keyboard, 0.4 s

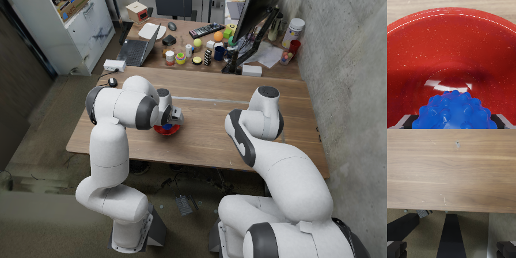R 251 797 468, 0 100 -2, 100 0 -7, 78. L -141 1057 696, -1 100 0, 99 1 -11, 51. Camera 1103, 1 85 53, 100 -2 0

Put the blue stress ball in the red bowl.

L> r1 x6
